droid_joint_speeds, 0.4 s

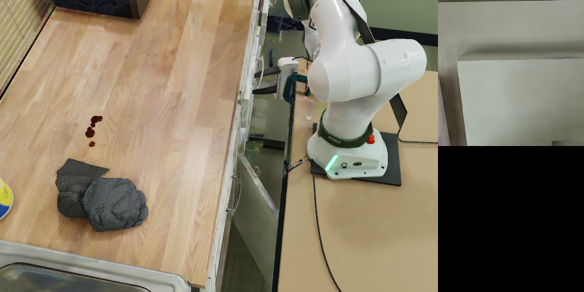R joints -65 81 -21 -97 89 70 -42, 244 -347 -272, 93 38 -2, -2 0 -100, 88. Camera 220 649 852, 9 -53 -84, -99 -16 0

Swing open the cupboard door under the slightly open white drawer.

[0.00, 0.00, 0.02, 0.00, -0.01, 0.07, 0.01, 0.00]
